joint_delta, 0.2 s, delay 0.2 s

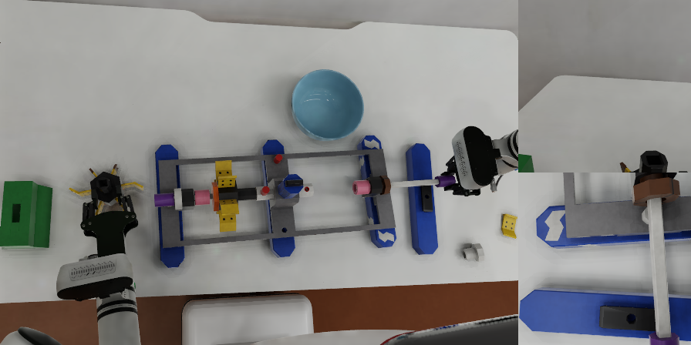R joints 70 75 -28 58 -25 35 -95, 326 -340 79, -5 1 -100, 100 6 -5, 22. L joints -15 -105 25 -61 45 89 19, 302 322 73, 91 15 -39, 17 -99 0, 36. Camera 153 197 892, 23 -17 -96, -5 -98 17

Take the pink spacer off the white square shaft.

R500500500500500500500478 L505575529243541604527501
